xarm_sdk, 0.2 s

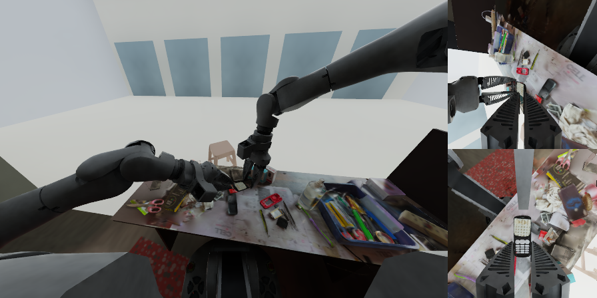R 290 -82 168, -9 14 -99, 86 51 0, 45. L 241 7 205, 38 -64 -67, -33 58 -74, 10. Base. Camera -119 24 608, 84 1 -54, 0 -100 -2
right.set_servo_cartesian([290.1, -81.8, 167.6, -179.8, -9.7, 120.4])
right.set_gripper_position(319)
left.set_servo_cartesian([240.9, 6.5, 204.6, -131.9, 0.6, -149.8])
left.set_gripper_position(73)
base.move(0.0, 0.0, 0.0)

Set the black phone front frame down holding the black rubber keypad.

right.set_servo_cartesian([290.1, -81.9, 167.3, -179.7, -9.6, 120.5])
right.set_gripper_position(289)
left.set_servo_cartesian([236.0, 5.8, 204.4, -132.0, 0.0, -150.2])
left.set_gripper_position(87)
